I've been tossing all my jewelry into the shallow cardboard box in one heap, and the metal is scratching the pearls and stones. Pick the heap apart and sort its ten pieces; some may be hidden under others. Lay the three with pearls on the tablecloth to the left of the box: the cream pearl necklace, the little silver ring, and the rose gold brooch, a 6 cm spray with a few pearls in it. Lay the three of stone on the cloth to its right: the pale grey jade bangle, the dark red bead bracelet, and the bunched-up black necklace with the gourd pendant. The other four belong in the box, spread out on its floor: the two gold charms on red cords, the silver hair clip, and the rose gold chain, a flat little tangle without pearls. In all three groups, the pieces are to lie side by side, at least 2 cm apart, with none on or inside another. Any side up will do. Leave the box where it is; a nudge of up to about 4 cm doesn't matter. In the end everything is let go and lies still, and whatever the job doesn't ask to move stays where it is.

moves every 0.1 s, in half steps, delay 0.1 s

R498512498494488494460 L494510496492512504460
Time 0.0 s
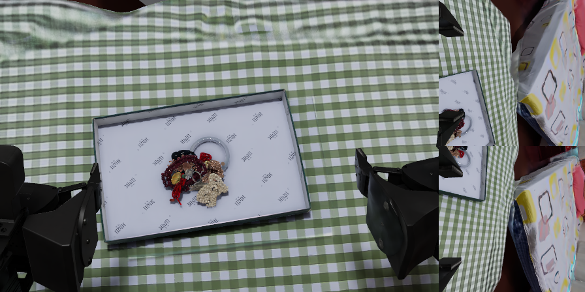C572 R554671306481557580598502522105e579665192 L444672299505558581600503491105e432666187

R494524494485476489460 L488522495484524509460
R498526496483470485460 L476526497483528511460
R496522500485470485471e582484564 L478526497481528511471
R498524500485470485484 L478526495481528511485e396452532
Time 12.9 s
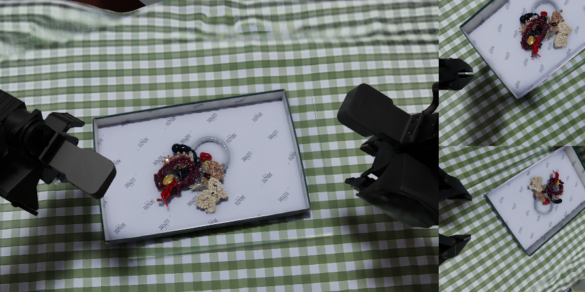C572 R549694301469594515545500589051e623629245 L438703300510599496452501412002e385616238

L429508492498470498499
L427512492498468498499
L442532493498468502499
L456550494500470508499
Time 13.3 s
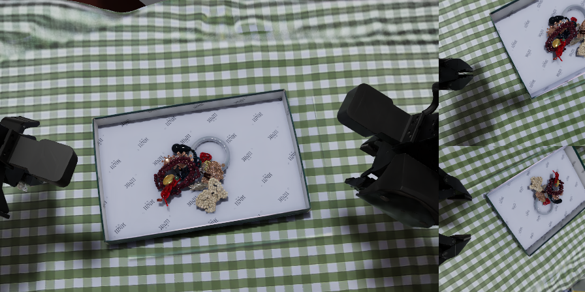C572 R549694301469594515545500589051e623629245 L424705299512599497473501404002e382614232

L480564493501476512499
L492572494499478512499
L500566494499482510499
L496556494501484510499
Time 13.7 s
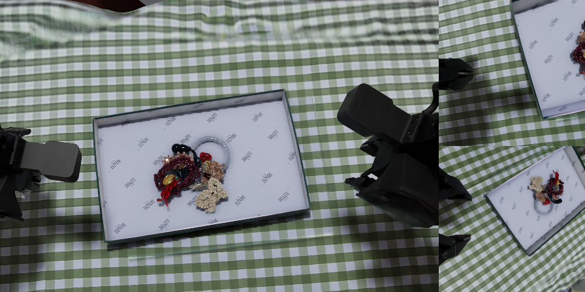C572 R549694301469594515545500589051e623629245 L421717299505600500490500401002e384619234

L496542496500490508499
L498532496498492506499
L496520498500496504499
L496512496
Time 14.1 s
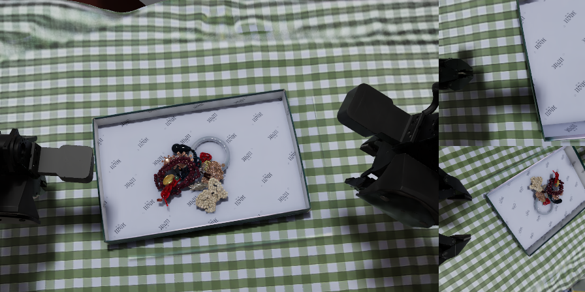C572 R549694301469594515545500589051e623629245 L421724299500600500497500400002e386623236

L496506496500500500520
L496504494498500500520
L496502496498500500516
L496498498500500500505
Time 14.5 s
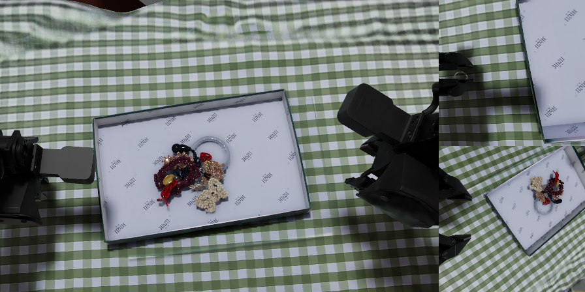C572 R549694301469594515545500589051e623629245 L421725299500600500497500400018e386624236

L496484498
L498468498
L498446502502496498500
L500430504502494494500
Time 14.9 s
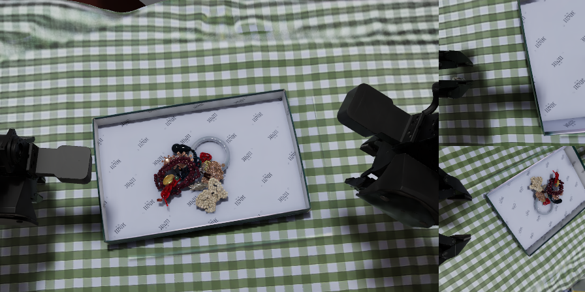C572 R549694301469594515545500589051e623629245 L420720298500600500498500400021e385622235

L500436504503484486500
L502448504503476478500
L506460502503472476505
L514466501503470478505
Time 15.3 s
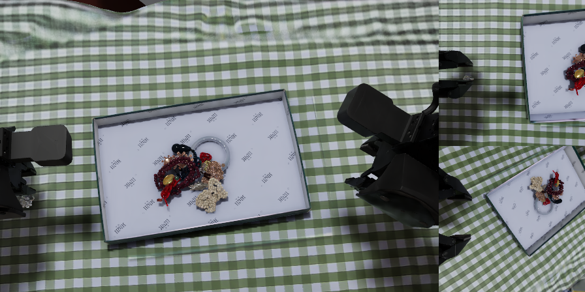C572 R549694301469594515545500589051e623629245 L421709298512599502511500401022e382617231

L538480496501468488500
L556490491500466500500
L575498488500468502500
L575500488500470502500
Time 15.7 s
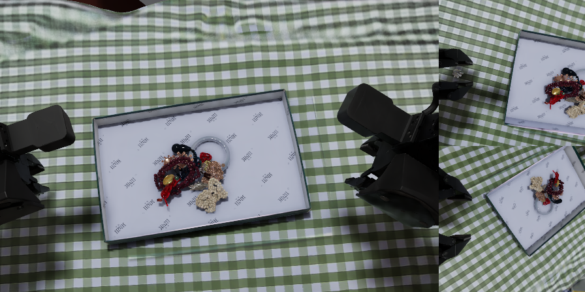C572 R549694301469594515545500589051e623629245 L429706298517598507535500406025e383619231

L571502488498468502500
L573500488496468502500
L574500490496468502500
L574500490496468502500
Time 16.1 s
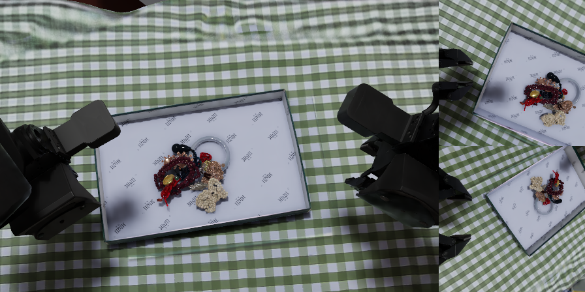C572 R549694301469594515545500589051e623629245 L443707295512599508555500416025e391630238

L568500492496462506500e547514557
L578498492494458506500e553520555
L583498487492456506500e549514551
L580496490492456506500e541506546
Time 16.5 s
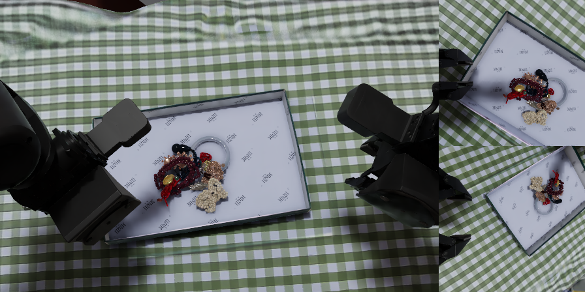C572 R549694301469594515545500589051e623629245 L454708293510599510568500427025e397633245

L564498490490460509500e532500538
L534502492492474506500e519496525
L518506495496486504500
L516502497498488502500
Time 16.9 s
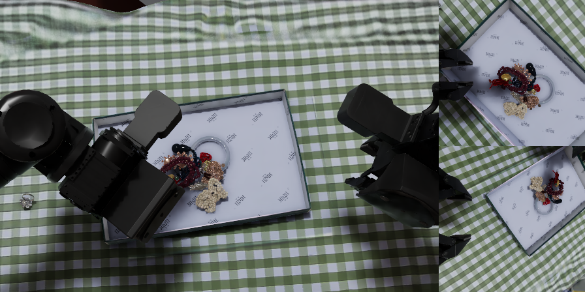C572 R549694301469594515545500589051e623629245 L465707291505600507581500442025e402634251

L522502495498490500500
L516502497498492502500
L514502497498492502500
L514504497498494500500
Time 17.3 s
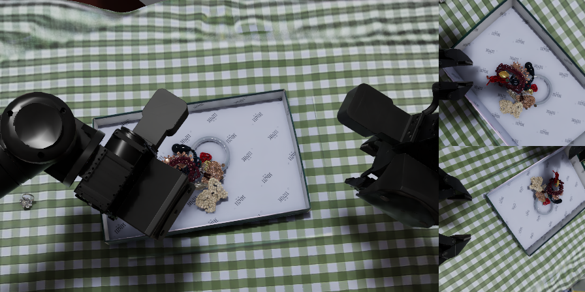C572 R549694301469594515545500589051e623629245 L468707291503600506585500448025e404634252

L510502499498494500500e500490508
L512502497498494500500e501490510
L510502497500494502500
L506502498
